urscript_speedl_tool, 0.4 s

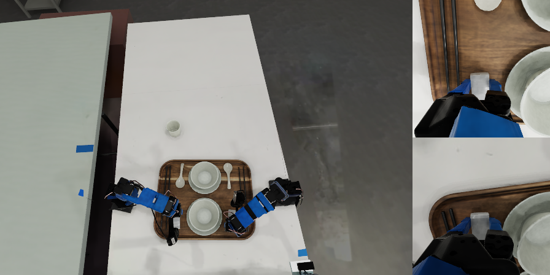R 75 873 72, 2 100 1, -99 2 14, 27. L -135 874 121, -3 100 1, 100 3 3, 27. Camera 912, -2 89 46, 100 2 0

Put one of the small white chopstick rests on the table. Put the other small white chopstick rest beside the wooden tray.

speedl(in_tool([0.000, 0.000, -0.001, -0.01, 0.01, 0.00]), a=5) # right
rq_move(230) # right
speedl(in_tool([-0.001, 0.001, -0.001, -0.02, -0.01, 0.00]), a=5) # left
rq_move(229) # left
